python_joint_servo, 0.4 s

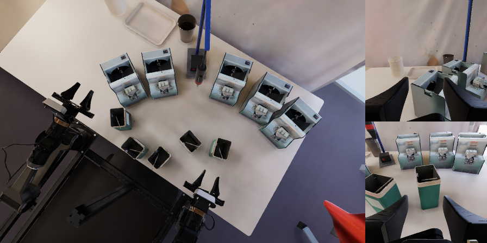R joints 10 3 0 0 23 5, 176 -275 154, 93 11 -34, 10 -99 -6, 52. L joints 3 -1 -2 8 7 -5, 185 308 236, 100 7 0, 7 -99 -8, 53. Camera 171 -138 989, 15 9 -98, 55 -84 1
right.servo_j([0.176, 0.049, -0.001, 0.005, 0.400, 0.080])
right.gripper.move(0.052)
left.servo_j([0.046, -0.010, -0.027, 0.138, 0.120, -0.086])
left.gripper.move(0.053)

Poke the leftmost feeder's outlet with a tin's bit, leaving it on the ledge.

right.servo_j([0.386, 0.304, -0.161, 0.000, 0.461, 0.062])
right.gripper.move(0.015)
left.servo_j([0.023, 0.077, -0.118, 0.060, 0.278, -0.014])
left.gripper.move(0.000)
